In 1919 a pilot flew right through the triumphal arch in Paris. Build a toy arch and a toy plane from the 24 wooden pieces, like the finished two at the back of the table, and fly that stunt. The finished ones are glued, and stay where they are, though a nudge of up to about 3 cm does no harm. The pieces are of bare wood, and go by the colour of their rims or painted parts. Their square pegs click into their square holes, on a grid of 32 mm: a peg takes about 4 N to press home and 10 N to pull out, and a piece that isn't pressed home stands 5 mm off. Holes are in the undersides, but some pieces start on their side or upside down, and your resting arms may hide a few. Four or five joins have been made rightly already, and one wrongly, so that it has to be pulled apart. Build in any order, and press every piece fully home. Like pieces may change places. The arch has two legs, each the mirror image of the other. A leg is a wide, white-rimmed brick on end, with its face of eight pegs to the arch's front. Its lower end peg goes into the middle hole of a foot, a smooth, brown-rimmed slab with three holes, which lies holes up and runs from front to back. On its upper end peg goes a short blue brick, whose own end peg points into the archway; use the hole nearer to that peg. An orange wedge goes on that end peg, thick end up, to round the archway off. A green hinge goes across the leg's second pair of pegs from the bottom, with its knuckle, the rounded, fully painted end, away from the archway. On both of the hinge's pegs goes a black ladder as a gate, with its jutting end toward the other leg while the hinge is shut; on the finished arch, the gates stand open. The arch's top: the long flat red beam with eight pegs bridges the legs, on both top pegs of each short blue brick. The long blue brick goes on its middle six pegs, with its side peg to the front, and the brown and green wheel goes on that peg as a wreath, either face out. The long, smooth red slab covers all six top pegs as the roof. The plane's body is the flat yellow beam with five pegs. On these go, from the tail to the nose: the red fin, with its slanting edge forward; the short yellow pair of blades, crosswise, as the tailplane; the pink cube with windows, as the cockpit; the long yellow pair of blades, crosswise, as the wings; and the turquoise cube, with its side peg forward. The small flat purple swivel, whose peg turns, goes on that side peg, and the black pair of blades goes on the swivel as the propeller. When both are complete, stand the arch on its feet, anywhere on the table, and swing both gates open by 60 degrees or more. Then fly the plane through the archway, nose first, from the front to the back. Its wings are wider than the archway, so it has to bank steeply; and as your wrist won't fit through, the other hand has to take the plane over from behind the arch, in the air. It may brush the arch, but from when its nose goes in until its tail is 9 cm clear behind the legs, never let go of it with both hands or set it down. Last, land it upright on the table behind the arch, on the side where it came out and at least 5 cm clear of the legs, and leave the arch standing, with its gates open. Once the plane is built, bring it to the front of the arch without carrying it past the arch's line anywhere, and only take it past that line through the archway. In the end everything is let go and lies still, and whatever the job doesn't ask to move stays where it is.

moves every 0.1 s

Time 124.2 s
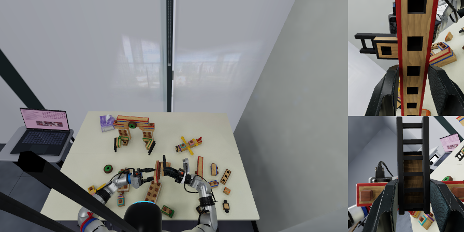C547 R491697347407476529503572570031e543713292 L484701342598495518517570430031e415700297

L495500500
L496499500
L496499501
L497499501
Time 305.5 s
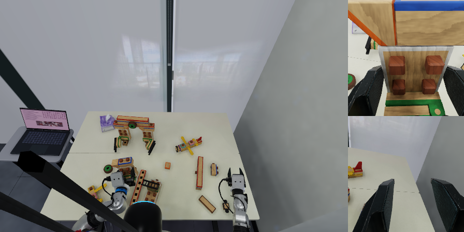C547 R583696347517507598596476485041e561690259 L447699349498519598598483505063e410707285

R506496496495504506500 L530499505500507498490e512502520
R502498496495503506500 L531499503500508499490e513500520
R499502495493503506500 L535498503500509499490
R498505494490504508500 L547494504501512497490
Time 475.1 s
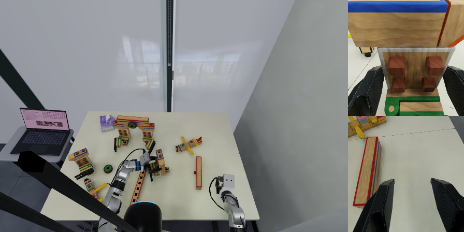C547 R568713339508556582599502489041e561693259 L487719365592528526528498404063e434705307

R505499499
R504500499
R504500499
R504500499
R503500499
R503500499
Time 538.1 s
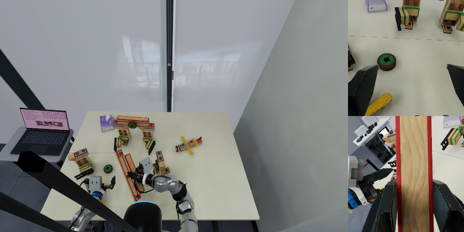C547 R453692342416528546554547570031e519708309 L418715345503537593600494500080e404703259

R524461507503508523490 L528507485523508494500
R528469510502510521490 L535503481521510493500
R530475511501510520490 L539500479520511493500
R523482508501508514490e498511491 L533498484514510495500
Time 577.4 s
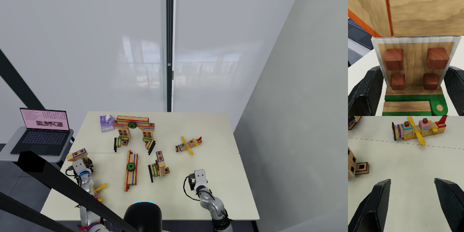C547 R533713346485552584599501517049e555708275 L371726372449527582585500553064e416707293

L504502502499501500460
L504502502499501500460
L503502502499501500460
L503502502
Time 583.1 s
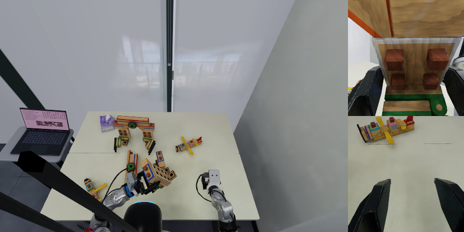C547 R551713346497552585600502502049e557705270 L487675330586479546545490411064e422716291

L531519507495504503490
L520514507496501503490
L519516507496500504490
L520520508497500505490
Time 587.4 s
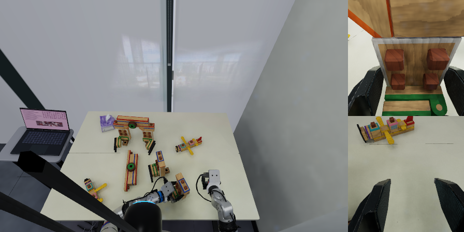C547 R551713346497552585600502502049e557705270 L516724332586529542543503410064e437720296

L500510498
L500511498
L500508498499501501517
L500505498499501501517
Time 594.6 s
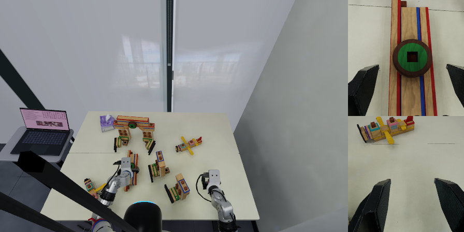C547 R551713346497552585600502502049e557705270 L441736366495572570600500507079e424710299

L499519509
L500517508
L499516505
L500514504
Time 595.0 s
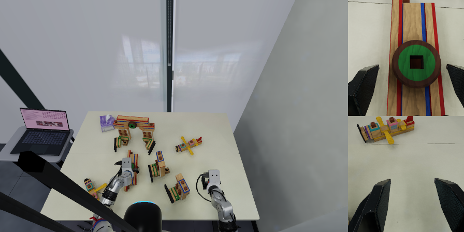C547 R551713346497552585600502502049e557705270 L440741369493571570600501508079e425711299

L501511503
L501509502
L501508502
L502509502
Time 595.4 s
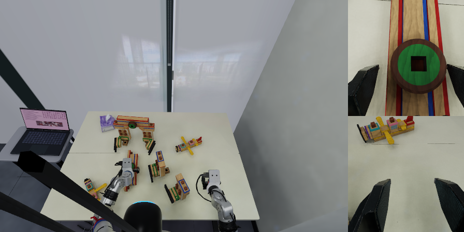C547 R551713346497552585600502502049e557705270 L440744370493571570600501509079e425711299

L502509503
L502507502
L501504501500500500460
L502501501500501500460
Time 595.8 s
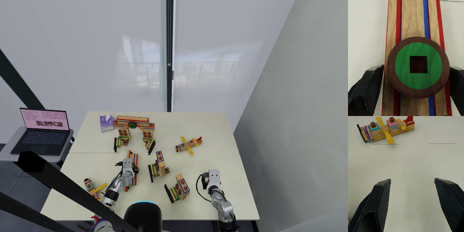C547 R551713346497552585600502502049e557705270 L440746371493571570600501508065e426712299

L502501500500501500460
L501501500500501500460
L501501500500500500460
L501501500500500501460
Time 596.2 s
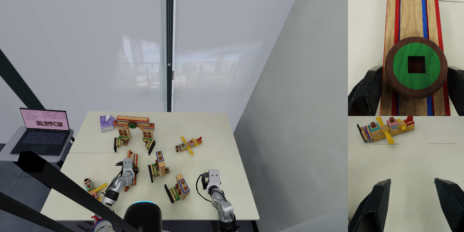C547 R551713346497552585600502502049e557705270 L441746371494571570600501508064e426711299

hold
hold
hold
hold
L501495499
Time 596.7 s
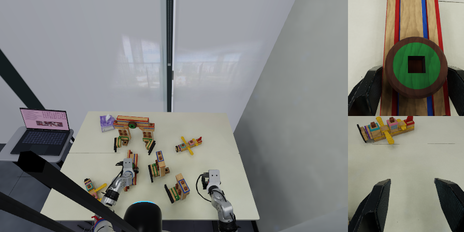C547 R551713346497552585600502502049e557705270 L441746371493571570600501508064e426712299

L501490500
L500481499
L500473500
L491462498504499494490
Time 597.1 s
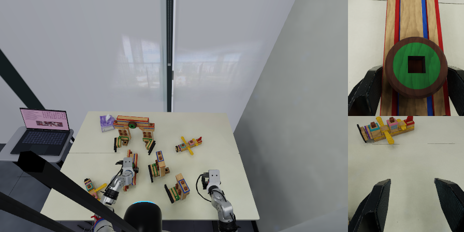C547 R551713346497552585600502502049e557705270 L441742370493572569600502508064e425710299

L483456495506499491490
L472451488509499489490
L470450483510500489490
L468449477513501491490
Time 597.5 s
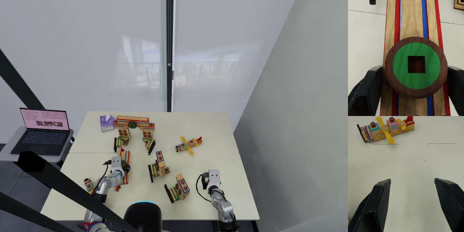C547 R551713346497552585600502502049e557705270 L432730366497569573599494510064e418708295

L469449475515502494490
L470451469515503499490
L472453466515504503490e479494462
L480467471512504505490e488500469
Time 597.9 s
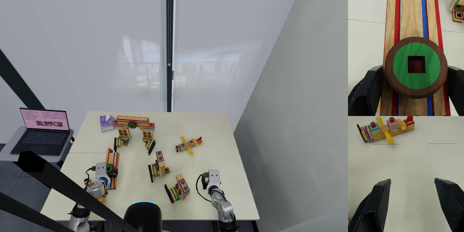C547 R551713346497552585600502502049e557705270 L420717354500558581599492506064e408705281

L488479480509504505490
L490488487507502505490
L490493490505500505490
L491495492504500504490
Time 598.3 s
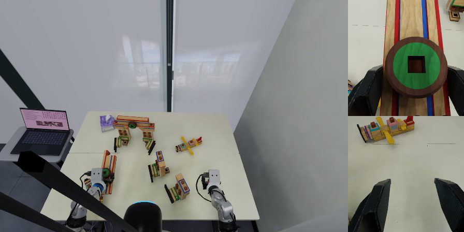C547 R551713346497552585600502502049e557705270 L417715348501554584600496502064e407707275

L492495493503500504490
L493496493502500503490
L493497493502499503490
L493497493503499503490
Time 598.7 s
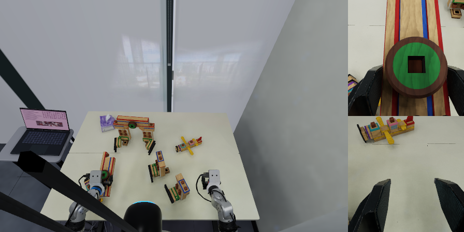C547 R551713346497552585600502502049e557705270 L416715346500553585600499501064e406707272

L494497496502499502490
L495495498
L496495500
L496495500
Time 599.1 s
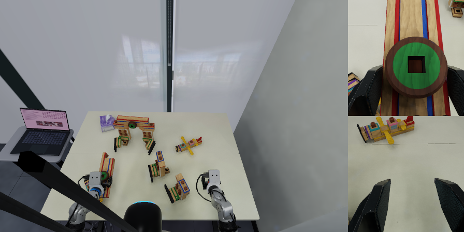C547 R551713346497552585600502502049e557705270 L416715345499553585600500501064e407708271

L496495500
L496495500
L497497500
hold
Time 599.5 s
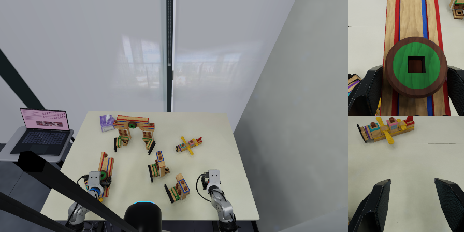C547 R551713346497552585600502502049e557705270 L415714345498552585600501501064e406708271

hold
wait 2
L492499496500498500490
L485499493499496500490
L476498489498494499490
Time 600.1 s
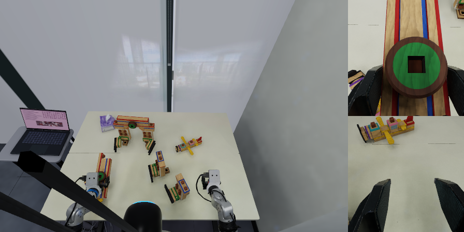C547 R551713346497552585600502502049e557705270 L411714343496552585600500505064e406707269

L473498489497493499490
L475498489498494499490
L480498491499495500490e496491488
L483500493499496501490e496491487
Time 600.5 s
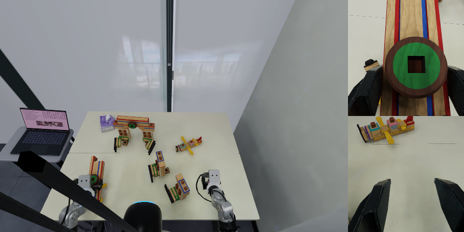C547 R551713346497552585600502502049e557705270 L405714340492555583599499510064e405705266

L484499495500496501490
L488498497
L488499497500497501490
L489499497500497501490
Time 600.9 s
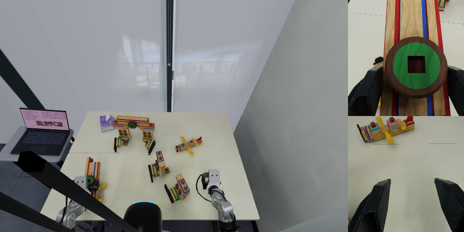C547 R551713346497552585600502502049e557705270 L400714338489555583599500513064e404703263

L489500496
L489501496499497501490
L491501497
L495501498
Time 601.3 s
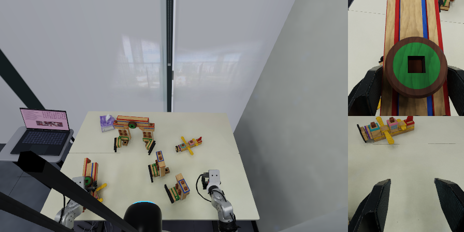C547 R551713346497552585600502502049e557705270 L398714337487556582599500516064e404703262

L497500499
L497501499e499497496
L498501499e499497496
hold
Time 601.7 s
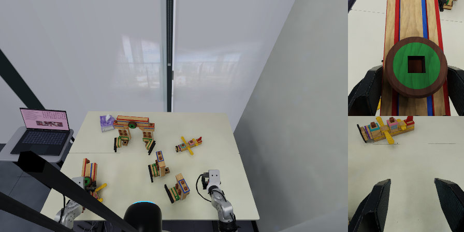C547 R551713346497552585600502502049e557705270 L397714337486556582599501517064e404702261

hold
hold
hold
hold
R497489497501497502521 L502487502502501500490
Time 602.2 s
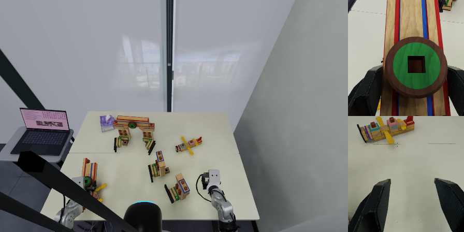C547 R551713346497552586600502502053e557705270 L397714337486556582599501516064e404702262

R494478494503493504521 L503474505504501501490
R488467487504487506512 L506455510510500502490
R484463483505484507500 L508445513513500502490
R482467483504484507500 L508447512514499502490
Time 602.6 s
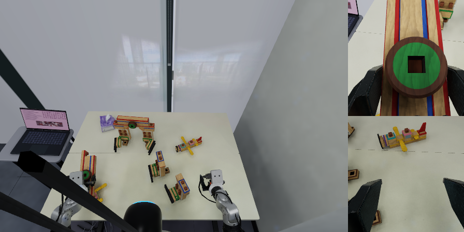C547 R547703342482547586598507516069e559701268 L399699341485546588599503516064e402697265

R481474485503485506500 L506452510514498502490
R482479485502486505500 L504457507514498501490
R489487490501491504500e503489493 L503471505509498501490
R488489489500491504500e503489492 L500470503510497502490
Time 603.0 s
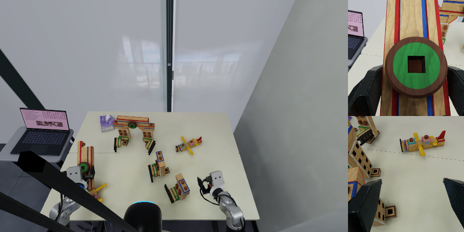C547 R543697338469544584595511529069e560698267 L401686344483533593598502517064e401693268

R485488487500489505500 L497466503512495502490
R483485487501488505500 L497463503513494502490
R483489484500486505500 L496460502515493501490
R481492482498485506500 L495459500516492501490
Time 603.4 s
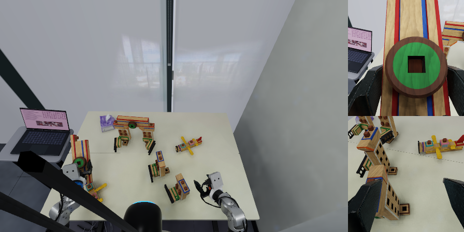C547 R537693334455542579589516542069e561696265 L400674345476520595597502524064e401690269

R486495485498488505500 L495466499513493500490
R487499485496488505500e501494492 L496465497514493499490
R486502483495487506500e501494490 L496463496515493498490
R490501487497490505500 L496470497513494498490
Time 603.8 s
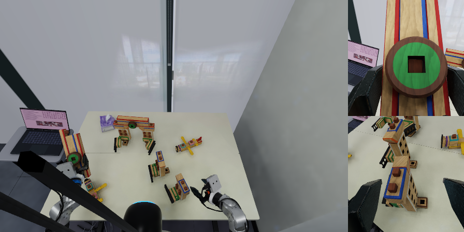C547 R530693327438542567578525557069e561695263 L399660344468501595595495532064e401688271

R491506487496490507500 L496469495514494496490e501498509
R492516483494488509500 L496467493516494494490e501498510
R495530483492489509500 L497465492517494492490
R498538486493492507500 L496474493514494492490
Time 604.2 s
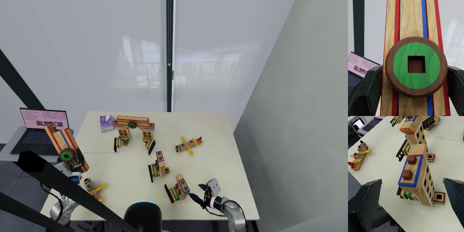C547 R528699322426538556568537564069e560698260 L398648341461485591591482536064e401686273

R499537489494494504500 L498479494512496493490
R499523494496497502500 L498479493513497491490
R499510498 L499477493514498488490
R499503499 L500478493515499485490e503499514
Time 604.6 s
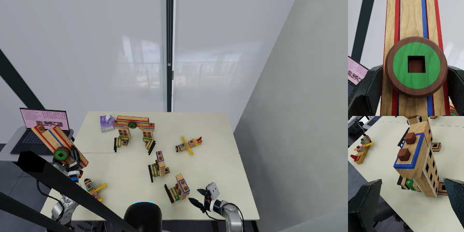C547 R528706320424538552564541565069e558701257 L398639338456475586587465535064e401685275

L501482495515500484490e504501517
L502490500512502483490
L503495503509502483490
L505497505509505482490
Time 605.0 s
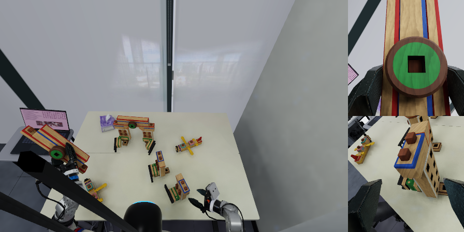C547 R527706320423538552564541565069e558701257 L399633337452470582578442525064e403685281

L508500508508507481490e509505526
L511503512506508481490e512508531
L513504514505508482490
L515507516503508484490
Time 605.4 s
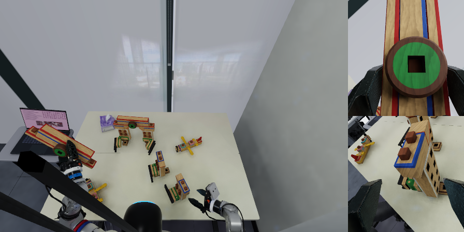C547 R527707320423538552564541565069e558701257 L402632339453472584565425511064e406686289

L519509519502510483490
L524509520501512484490
L528509521501513484490
L532511523499513485490e525506529
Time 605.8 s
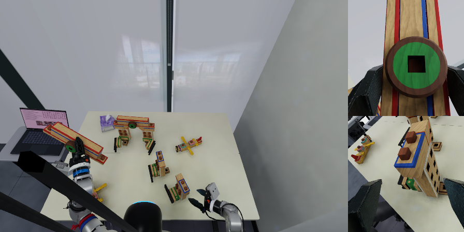C547 R527707320423538552564541565069e558701257 L409635345460480589547412501064e411687296

L535511523499514485490e529506530
L537511522498514488490
L537510521498513489490
L530507516498510493490
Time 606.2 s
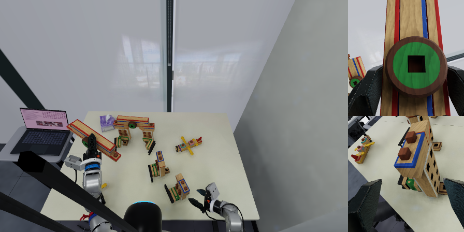C547 R527707320423538552564541565069e558701257 L422641353475489596527404496064e421689306

L532507514498510494490
L535507514498510494490
L538507514499511494490
L538507513499510495490
